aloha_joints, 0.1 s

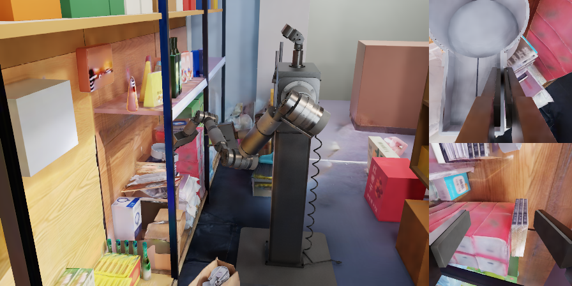R joints 103 -75 -134 -120 -41 72 -35, 432 -239 457, 96 -14 -25, 25 -4 97, 57. L joints -122 -114 149 -70 4 69 -32, 599 -106 438, 54 -39 -75, -56 -83 3, 3. Camera 132 1705 1155, 13 -93 -34, -99 -14 0
[-2.126, -1.990, 2.594, -1.228, 0.071, 1.207, -0.564, 0.03, 1.791, -1.314, -2.335, -2.097, -0.710, 1.263, -0.618, 0.71]

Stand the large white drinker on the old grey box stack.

[-2.310, -2.001, 2.666, -0.992, -0.108, 1.134, -0.622, 0.00, 1.791, -1.314, -2.335, -2.097, -0.710, 1.263, -0.618, 0.71]
